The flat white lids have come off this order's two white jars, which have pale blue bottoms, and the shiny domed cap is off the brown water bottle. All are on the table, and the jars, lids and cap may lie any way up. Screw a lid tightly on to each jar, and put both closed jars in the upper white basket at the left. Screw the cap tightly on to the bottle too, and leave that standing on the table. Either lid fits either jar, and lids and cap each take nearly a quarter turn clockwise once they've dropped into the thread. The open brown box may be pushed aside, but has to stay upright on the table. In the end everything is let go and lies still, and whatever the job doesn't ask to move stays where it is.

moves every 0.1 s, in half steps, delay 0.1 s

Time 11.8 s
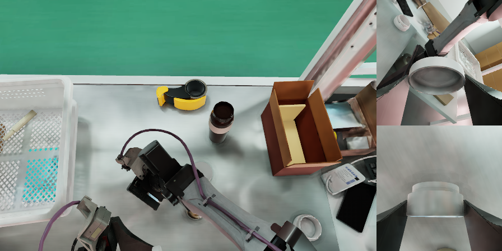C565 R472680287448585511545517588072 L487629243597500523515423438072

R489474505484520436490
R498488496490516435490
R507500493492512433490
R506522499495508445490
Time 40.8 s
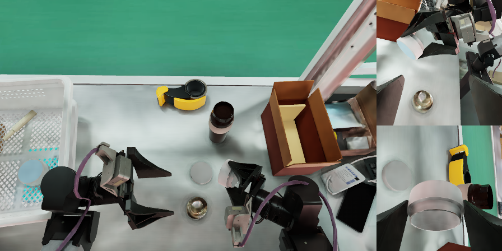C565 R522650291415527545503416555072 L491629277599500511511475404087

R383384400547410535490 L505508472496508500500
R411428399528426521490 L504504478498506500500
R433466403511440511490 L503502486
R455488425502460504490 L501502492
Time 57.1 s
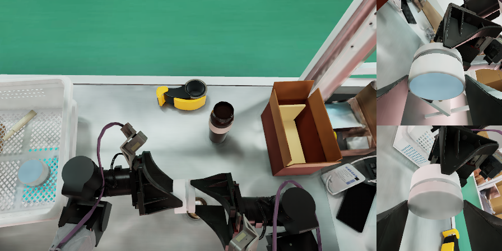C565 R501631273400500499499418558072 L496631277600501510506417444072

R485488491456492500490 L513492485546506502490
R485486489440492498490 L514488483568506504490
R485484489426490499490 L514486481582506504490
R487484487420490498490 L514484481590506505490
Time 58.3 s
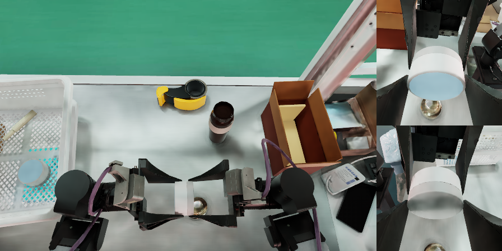C565 R500631273400500497497499600072 L497630274600500506506497400072

R492494495410494495490 L509498491592500505490
R490494497408496495490 L507498493592498505490
R500500500500500500490 L500500500500500500490
R500500500500500500490 L500500500500500500490
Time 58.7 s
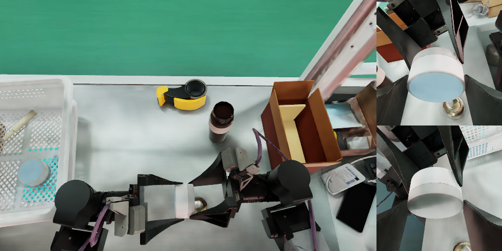C565 R500632273400500494495530595072 L498631272600500505504527404072

hold
hold
hold
R498498502492500499490 L500498500510498501490
R496498504482500500490 L502498500520498500490
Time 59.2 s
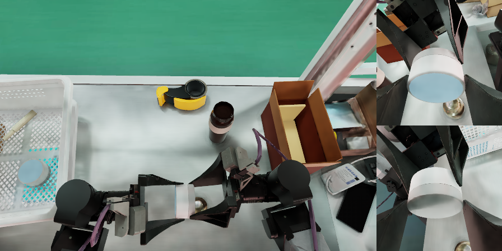C565 R501632273400500495495530595072 L498631272600501504504526404072

R496498504482500500490 L502498500520498500490
R496500502480500498490 L502502500516498500490
R496504498480500498490 L502504498514500501490
R496502500484500498490 L502504498514498501490
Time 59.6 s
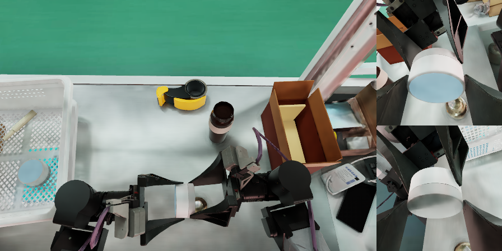C565 R501631273400499494494530595072 L498630272600500504504529404072

R496502500482500498490 L502502498514498501490
R496500500484500498490 L502502500514500501490
R496500500484502498490 L502502500514500499490
R496500500484502498490 L502500500514500499490
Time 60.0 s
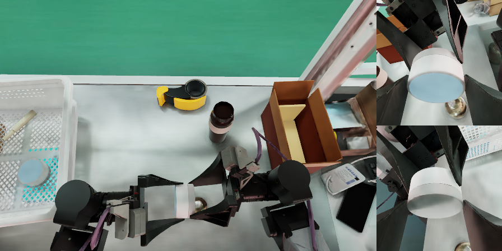C565 R500632273400499494494531595072 L498630272600501505504529404072

R496498500486502499490 L502502500512500501490
R496498502486502499490 L502502500512500501490
R496498502486502499490 L502500500512500501490
R498498502486502499490 L502500500512500501490
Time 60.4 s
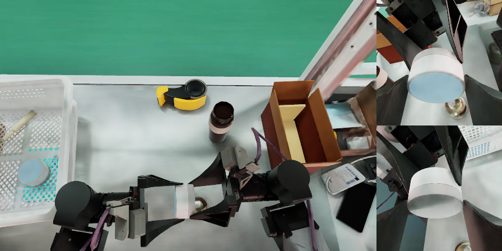C565 R500632273400500493494531595072 L498631272600501505504529404072

R498496502486502499490 L502500502512500501490
R498496502488502499490 L502498502512500499490
R498496502488502499490 L502498502514500499490
R498496502490502499490 L502498502512500501490
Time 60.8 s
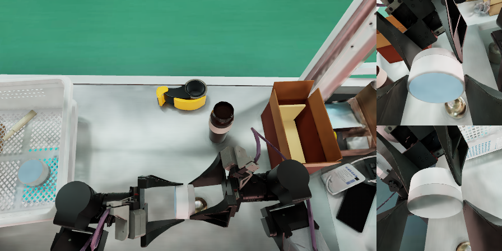C565 R500632273400500493494532595072 L498631271600501505504529404072

R498496502490502499490 L502500502510500501490
R498494504492502499490 L502498502512500501490
R498494504492502499490 L502496504512500499490
R498494504494502499490 L502496504512500499490
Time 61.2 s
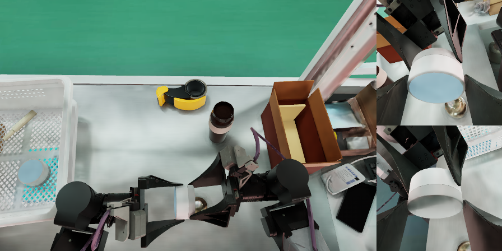C565 R500632273400500494494533594072 L498631271600501505504529405072

R498494504494502499516 L502496502510500499490
R498496502492502499516 L502498502508500501490
R504496502494502499513 L496500502508500501490
R511494509508502503500 L488502499
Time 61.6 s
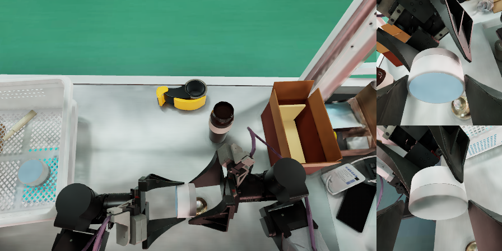C565 R500633272400500493494542591086 L498630272600500505504537407072

R517496514508504501500 L478500502494498499490
R521502516504506498500 L469498505490496499490
R509520537487518491500 L444490535488478501490
R493526556480526482500 L426480561488464503490
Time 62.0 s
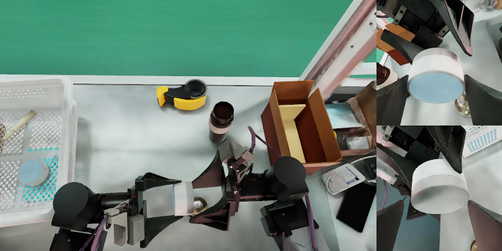C565 R501634272400502495497551586086 L496631274600501508507538408072

R479540574479536464500 L403456587493448507490
R472550584487542449500 L386436604503436510490
R481560577503534428500 L368430604506430519490
R493568570508528412500 L358432599504428522490
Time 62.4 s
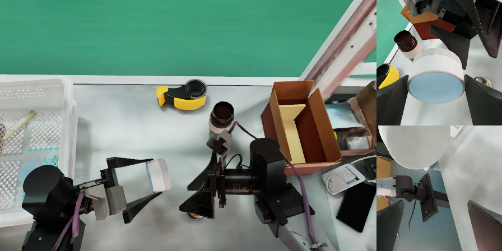C565 R497643277404526506524576561086 L481626287593507536532532411072

R517570556522510396500 L347438588503428530490
R534570543527494388500 L336448581499428536490
R553560537533472385500 L325462566492432543490
R567552533531458384500 L318470555489434549490
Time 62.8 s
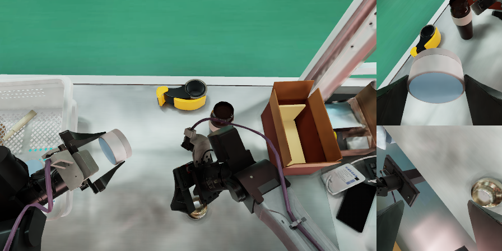C565 R497654277434575502566556551086 L457618300570523567557537427072

R569546535530446394500 L311486540483442555490
R567544537527440404500 L309498526474446558490
R545552536523448432500 L308518514464456559490
R523560534518458458500 L309530504458462560490
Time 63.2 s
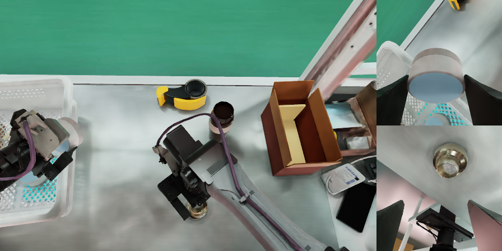C565 R504662275481598495573518566086 L433617306542546578565544439072

R509552531512470479500 L312546492450472558490
R502546522509476491500 L317558481445478553490
R505532513505480494500 L324574471441488547490
R510522505500482496500 L333584464438494540490
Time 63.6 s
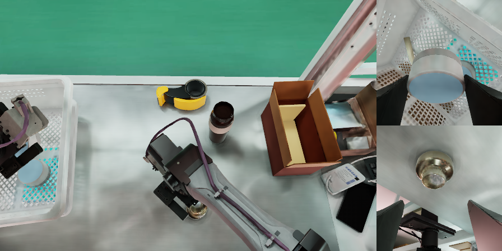C565 R505670278499600500566500575086 L401626305510579561559544433072

R509514507498484498500 L345598457435498532490
R509514507498486500500 L356606452433502524490
R507514507498486500500 L377614446437502512490
R509514507498486500500 L391618443441500504490
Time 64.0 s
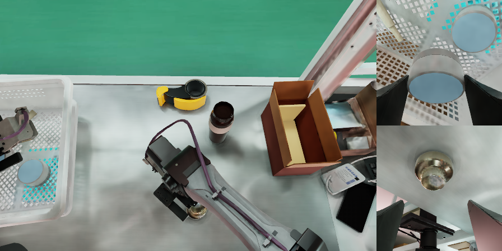C565 R505671278500600501565499576086 L379644300497596527550525417072

R507510507498488500500 L424606453454498496490
R506506505498490500500 L451592463467496491490
R504504504500492500500 L476562474481492492490
R502502502 L488538481491490493490
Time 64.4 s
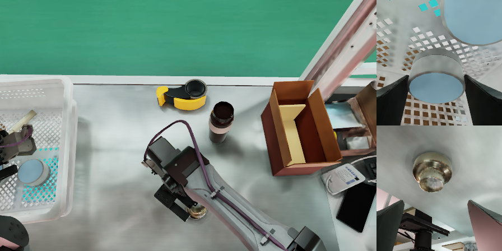C565 R506672278500600500561500579086 L368660295498600504546504411072

L494520481497488494490
L496518480497486494490
L496518480497486494516
L498518478495484491516
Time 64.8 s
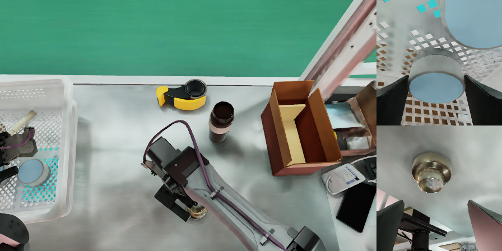C565 R506672278500600500559500581086 L367663295498600502544502410072

L498516478495484491514
L498516480497484492500
L500516484497486494500
L505516490497490494500
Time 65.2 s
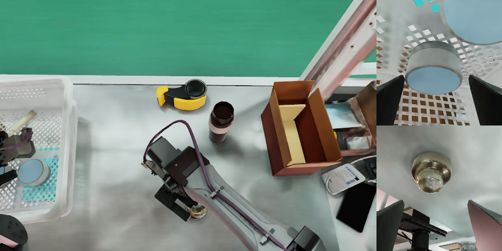C565 R506672278500600500559500581086 L366663293498600501547502412087

L509516495497494494500
L506512497499496494500
L506506499
L504504500
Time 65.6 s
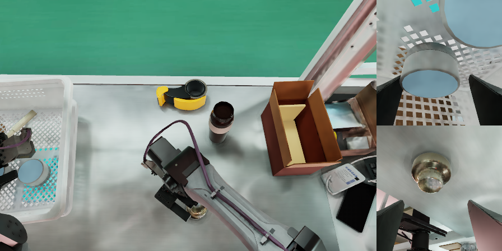C565 R506672278500600500559500581086 L366665292500600500550500413087

L504502500
hold
hold
hold
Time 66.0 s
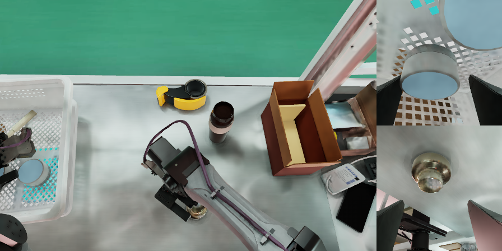C565 R506672278500600500559500581086 L366665292501600500550500414087

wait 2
R497526492498502502500 L499476506505500507500
R492552481 L501452512513498511500
R496568480 L511418549533492515500
R498572484494500499500 L524384585552488521500
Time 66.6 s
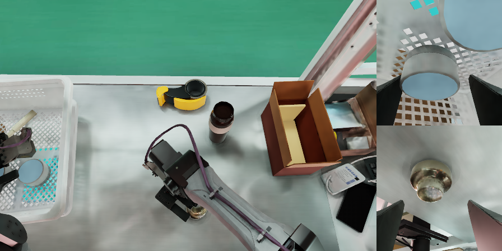C565 R506678278499600501561499580086 L366665293501600501551501414087

R497566488494500499500 L543358623575484517500
R497560486492500499500 L567344645585484510500
R497540488494498499500 L590352649587488494500
R495524489494498501500 L605366641582490482500
